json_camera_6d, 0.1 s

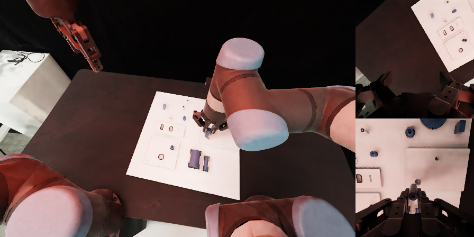R 108 37 513, -2 53 85, 98 18 -9, 14. L -219 -146 364, -3 50 86, 71 62 -33, 85. Camera 548, 2 -52 -85
{"right": {"position": [0.108, 0.037, 0.513], "rotation": [0.203, -0.829, 0.521, 0.979, 0.182, -0.092], "gripper": 0.014}, "left": {"position": [-0.219, -0.146, 0.364], "rotation": [0.700, -0.607, 0.377, 0.714, 0.617, -0.331], "gripper": 0.085}}

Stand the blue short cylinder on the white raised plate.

{"right": {"position": [0.100, 0.033, 0.504], "rotation": [0.204, -0.830, 0.519, 0.979, 0.183, -0.092], "gripper": 0.000}, "left": {"position": [-0.219, -0.146, 0.364], "rotation": [0.700, -0.606, 0.378, 0.714, 0.617, -0.331], "gripper": 0.085}}
